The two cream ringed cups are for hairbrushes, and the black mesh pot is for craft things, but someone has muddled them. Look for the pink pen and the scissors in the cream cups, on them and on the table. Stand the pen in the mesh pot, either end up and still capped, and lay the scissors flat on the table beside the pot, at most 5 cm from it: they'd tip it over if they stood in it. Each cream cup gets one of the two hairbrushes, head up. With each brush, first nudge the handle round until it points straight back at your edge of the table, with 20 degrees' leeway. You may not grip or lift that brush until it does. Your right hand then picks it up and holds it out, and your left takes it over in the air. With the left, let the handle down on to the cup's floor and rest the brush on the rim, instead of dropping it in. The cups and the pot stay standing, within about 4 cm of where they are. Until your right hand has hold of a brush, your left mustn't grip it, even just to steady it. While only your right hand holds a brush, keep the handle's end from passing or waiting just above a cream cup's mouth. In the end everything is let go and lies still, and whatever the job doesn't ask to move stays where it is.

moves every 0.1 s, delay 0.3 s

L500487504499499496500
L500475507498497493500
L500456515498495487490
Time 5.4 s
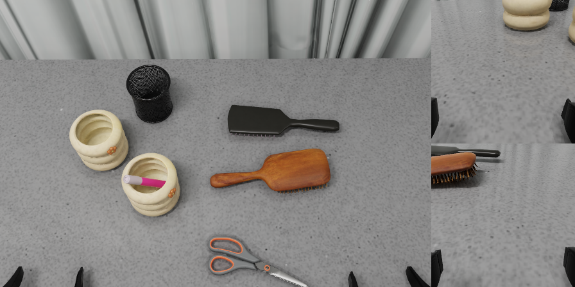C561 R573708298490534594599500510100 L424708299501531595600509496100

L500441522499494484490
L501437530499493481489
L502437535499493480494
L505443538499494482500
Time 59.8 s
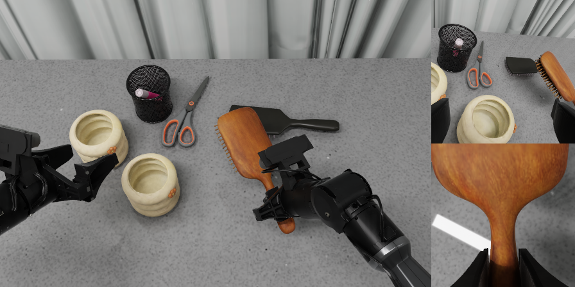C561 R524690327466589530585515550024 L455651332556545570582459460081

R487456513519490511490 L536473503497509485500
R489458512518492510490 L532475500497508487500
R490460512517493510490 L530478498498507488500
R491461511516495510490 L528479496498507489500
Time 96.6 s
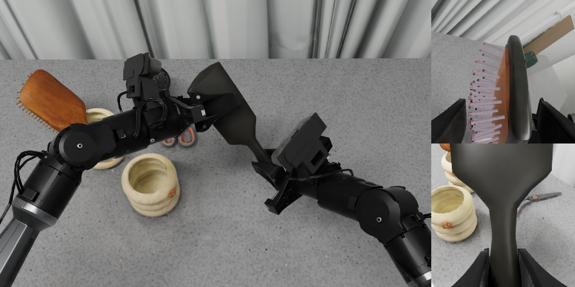C561 R517665334435555553563500577023 L502642347583528549551425457056

L498493503503498500474
L498493503503498500474
L498493503503498500474
L498493502
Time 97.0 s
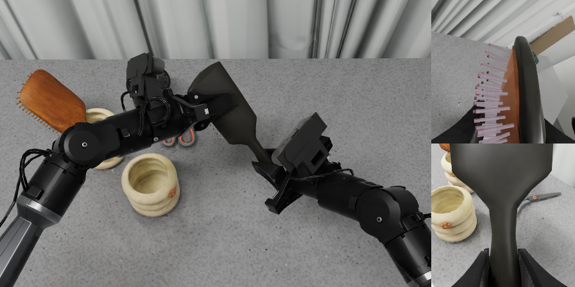C561 R518665334435555553564500577023 L503643348582528549551425457027

L498494502
R499502499 L498495502
R499502499 L498496502
R499502499 L498496502
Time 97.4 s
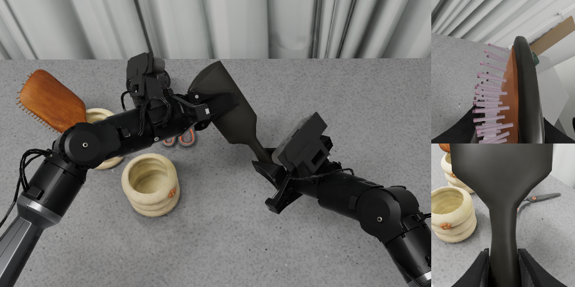C561 R518665334435554554564499577023 L503642348582528550552426457026

R499502499 L498496502
R499502499 L498496502
R499502499 L498497502
R500502499 L499497501
R500502499 L499497501
R500502499 L499497501
R500502499 L499497501
R500502499 L499498501
R500502499 L499498500
L500498500
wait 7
R500501500500500500533
R500501500500500500533
R500501500500500500527
R500495501502500500507 L502508495498503502490
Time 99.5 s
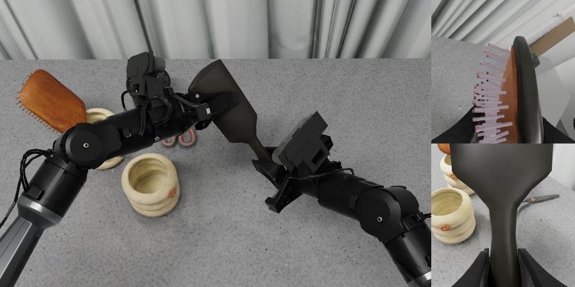C561 R518665335436554554564499577028 L503642348582528551552427456026

R500494502 L503510494498504503490
R500494502 L502509494498504503490
R500494502 L502509495498503503490
R509488495 L488506500501500505490
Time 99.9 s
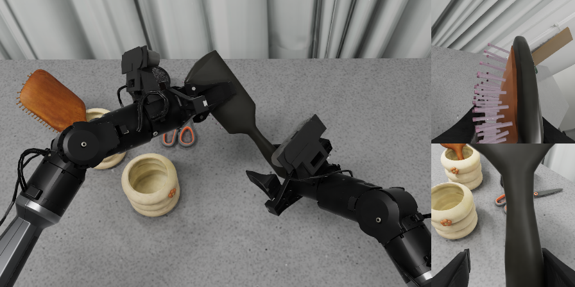C561 R518667334436556553564501577054 L502639350581525554551426456026

R518483488 L473503505504498507490
R524484483499502499500 L461500506507496509490
R527488483498504498500 L456498506509496511490
R526493485496505498500 L457499505509496511490
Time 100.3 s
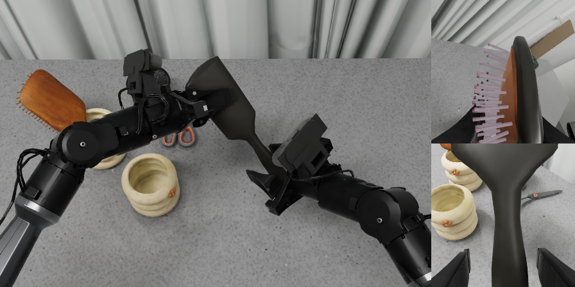C561 R519665333436555553564500577054 L500641349581528552554428456026

R527501490495509497500 L457501503508496512490
R526507493493511497500 L456502502507495512490
R526511496493513496500 L456503501507495512490
R528515497492514496500 L456504500507495512490
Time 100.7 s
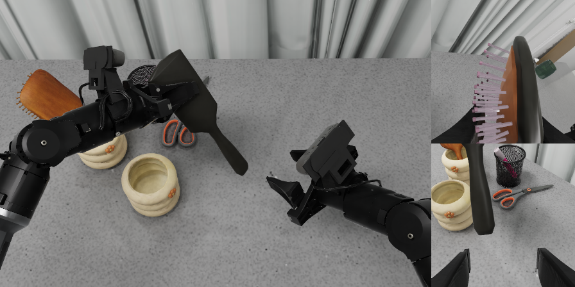C561 R527660327439557555567501574054 L484639351574531559563439452026

R529517498492515496500 L456505499506496513490
R529517499492516496500 L458506498505496513490
R534517499493519495500 L459507497504496513490
R537516499493520495500 L463507496504496512490
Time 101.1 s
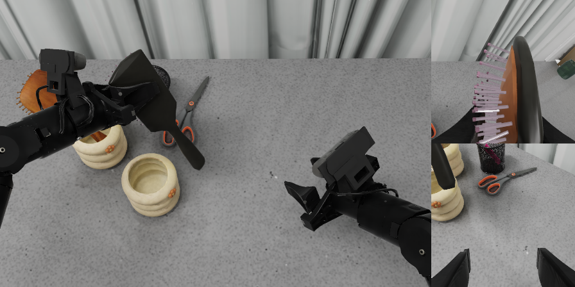C561 R535662325449562559577503564054 L469638350567534566573452451026

R530514499495516496500 L473508499502497508490
R527512500496514496500 L486508502500498504490
R526510501497514496500 L495508504
R526509502498513496500 L498508505
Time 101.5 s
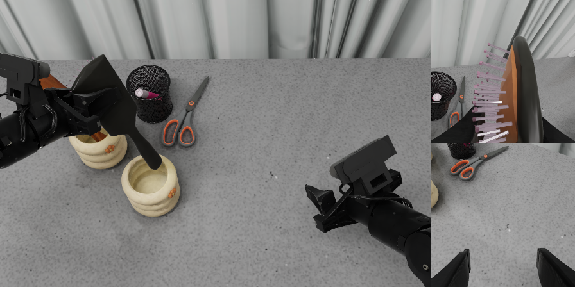C561 R544665324462568563587504549054 L457638348559538572581466452026

R524509502498512496500 L499508506
R518508502498508496500 L499508506
R517508503499508496500 L499508506
R516507503499507496500 L499507506
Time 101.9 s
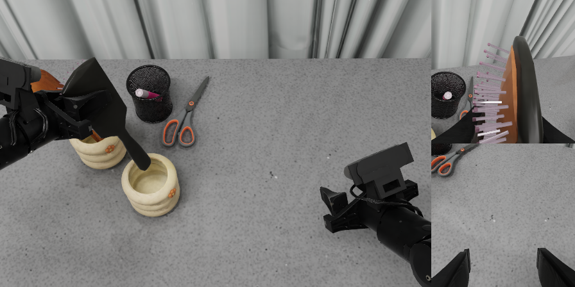C561 R549666323470569566592504538054 L456638347558538572581467452026

R517507503499508496500 L500506505
R517507504499507496500 L500505505
R517507503499507496500 L500504503
R515507503499506496500 L500502502
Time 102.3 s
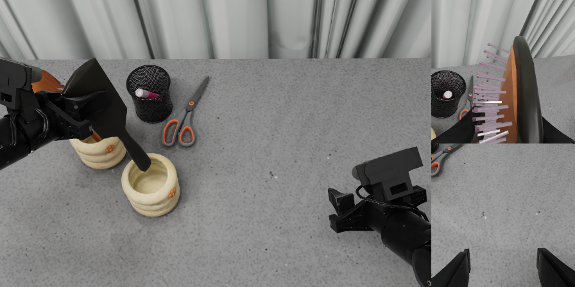C561 R552666322474570567595504532054 L456639348558539572581466452026

R513507504499505496500
R511506505500504495500
R509506505500503495500 L499498501
R508506505500502496500
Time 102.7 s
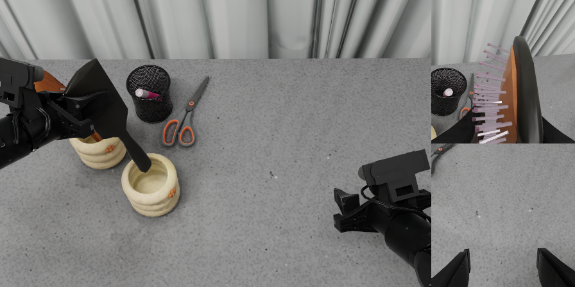C561 R554667322477570567596504528054 L456640348558540571581466453026

R507506505500502496500
R505505504500501497500
R504502504
R502501503
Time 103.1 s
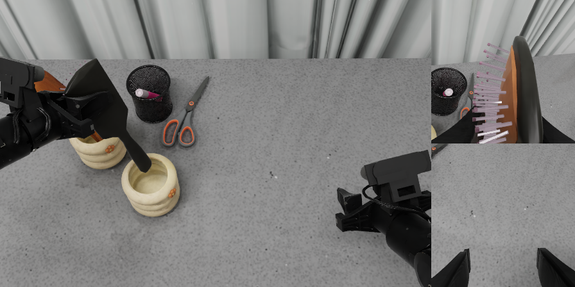C561 R556668322480571568597503526054 L456640348558540571581466453026

R501501503
R501501502
R501501502
hold
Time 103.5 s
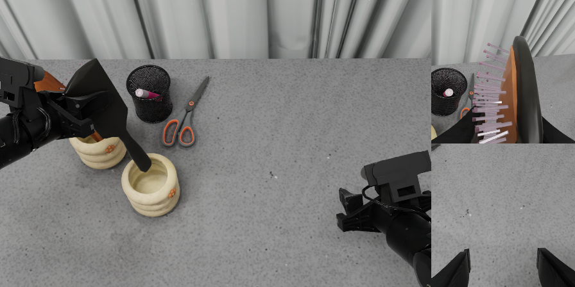C561 R556668322481571568597501525054 L456640348558540571581466453026

hold
hold
hold
hold
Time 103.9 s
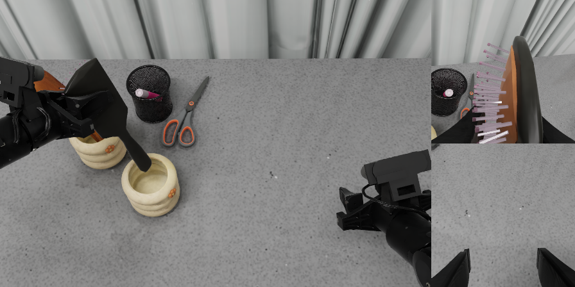C561 R557668323482571568597501525054 L456640348558540571581466453026

L500511500
L501521500
L502534499
L503539497
L504528495
L507528493
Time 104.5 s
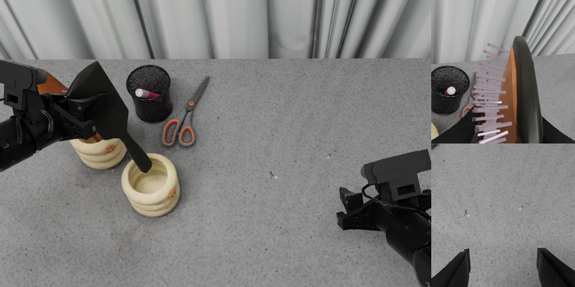C561 R557668323482571568597501525054 L455646350557540571582465454026

L509531492
L509528491
L508530492500502498490
L507528492499502497490
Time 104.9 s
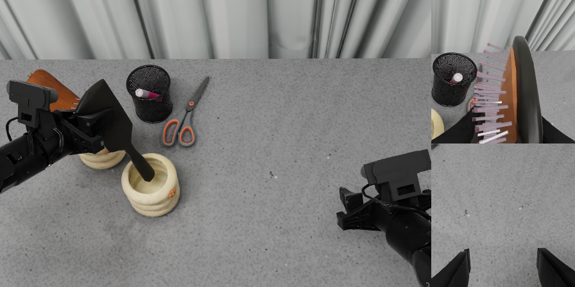C561 R557668323482571568597501525054 L455658350556540573583466455026

L507524492499503497490
L505521493497504495490
L504518495496505492490
L503518495495506491490
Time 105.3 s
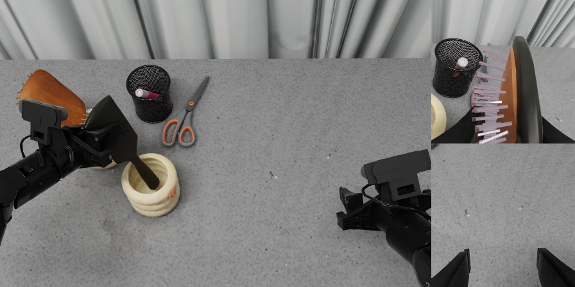C561 R557668323482571568597501525054 L455667350555539574583464457026

L505517494495507492490
L507513492496507494490
L508511491496507494490
L508511491496508494490
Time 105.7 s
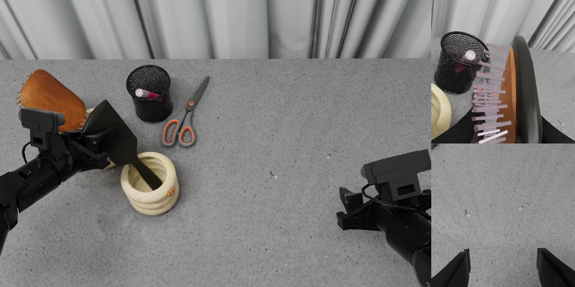C561 R557668323482571568597501525054 L453672351556537574581457460026

L507511492495508493490
L507511492495508493490
L508510491496508493490
L510508489497508494490
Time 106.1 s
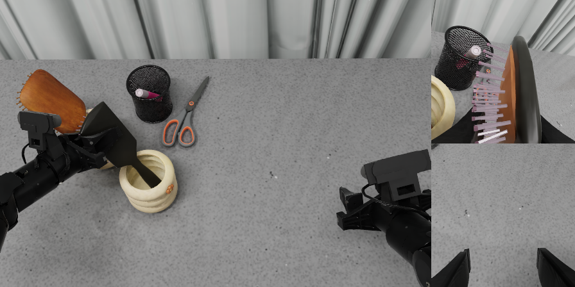C561 R557668323482571568597501525054 L452674352558536573579452461026

L512505488498509496490
L512504488498509497490
L512503488499509497490
L513503488499509497490
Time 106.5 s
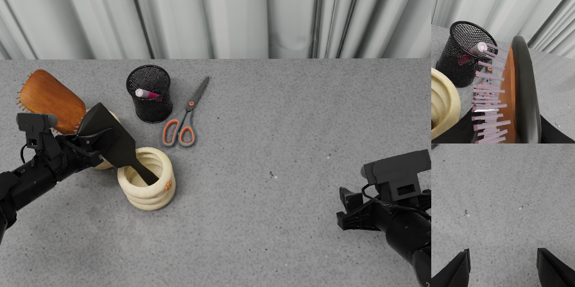C561 R557668323482571568597501525054 L450676353559536573577448463026

L513503488499509498490
L513503488499508498490
L512503489498507498490
L510502491499506499490
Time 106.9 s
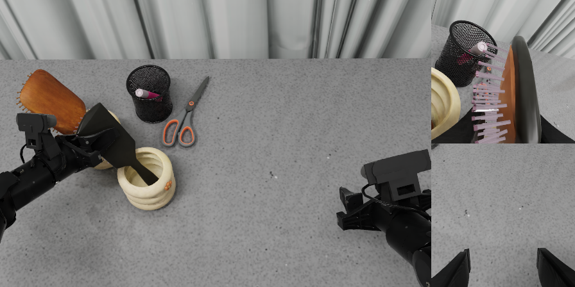C561 R557668323482571568597501525054 L450676353560535572577448462026

L509502492499505499490
L508501493499504499490
L506501495499503499490
L504501496
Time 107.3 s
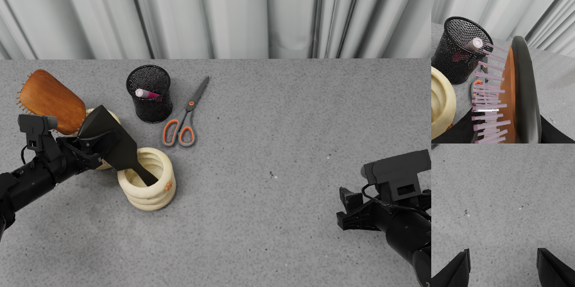C561 R557668323482571568597501525054 L452677352562535570575447460026

L503501498
L502500499
hold
hold
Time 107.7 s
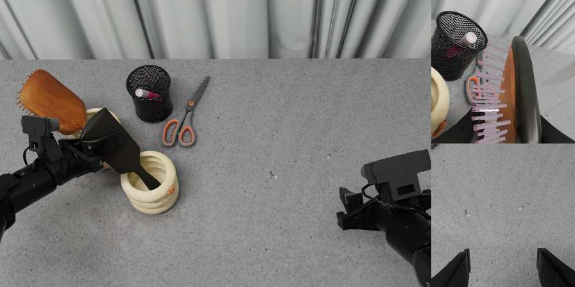C561 R557668323482571568597501525054 L453677351564535568573446459026

hold
L500500500500500500540
L500500500500500500540
L499499500500500500540
L498496502501499500533
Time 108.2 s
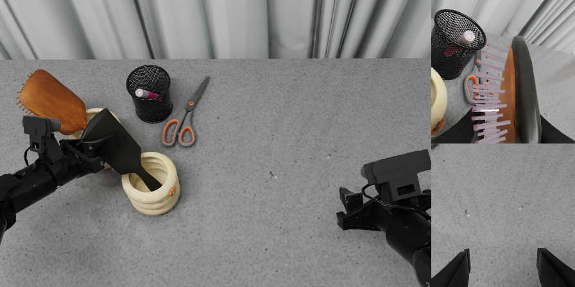C561 R557668323482571568597501525054 L453677350564535568573446459032

L497496503501499499518
L497496503501498499508
L497496503
L498496503
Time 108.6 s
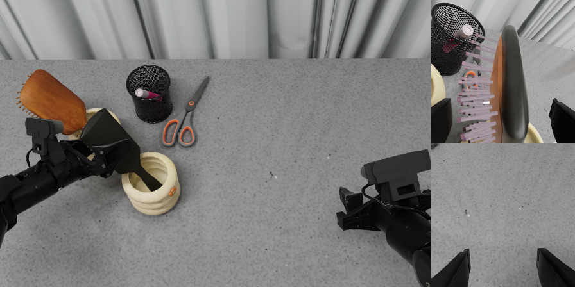C561 R557668323482571568597501525054 L454678349565536567573446458085

L498497502
L498497502
L498498502
L498499501
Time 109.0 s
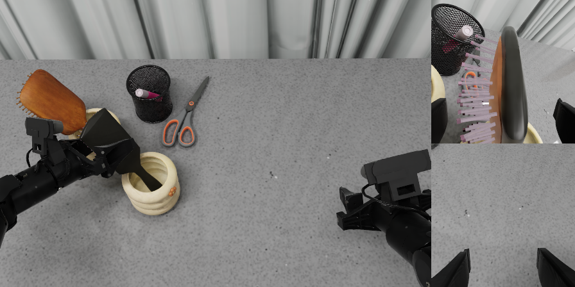C561 R557668323482571568597501525054 L454678350565536567573446458085

L499499501
hold
hold
hold
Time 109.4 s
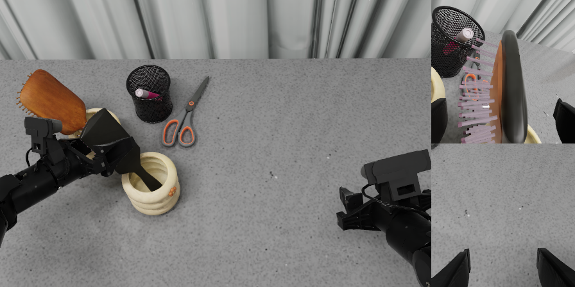C561 R557668323482571568597501525054 L454677350565535568573446459085

hold
L493495493
L486491486
L479487477
L478487469
